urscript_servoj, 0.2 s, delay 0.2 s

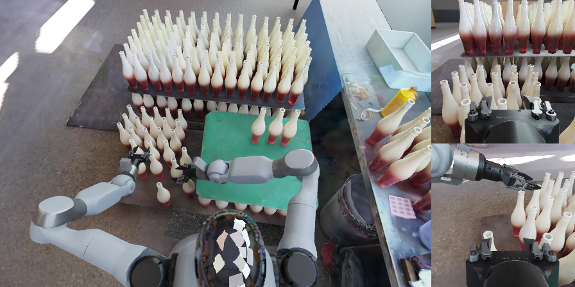R joints -154 -74 92 94 93 -9 7, 486 223 363, 26 75 -60, 94 -33 0, 60. L joints 142 24 -64 -93 -101 -25 -13, 650 403 367, 93 -10 -35, -10 -99 0, 61. Camera -83 37 1473, 56 -2 -83, -1 -100 2
servoj([-2.6827, -1.2895, 1.6037, 1.6411, 1.6233, -0.1602, 0.1144]) # right
rq_move(105) # right
servoj([2.4735, 0.4227, -1.1122, -1.6192, -1.7583, -0.4375, -0.2242]) # left
rq_move(102) # left

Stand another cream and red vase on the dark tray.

servoj([-2.5423, -1.0543, 1.6056, 1.7877, 1.6690, -0.2176, 0.0741]) # right
rq_move(101) # right
servoj([2.3676, 0.4457, -1.1860, -1.7685, -1.7296, -0.2945, -0.2982]) # left
rq_move(101) # left
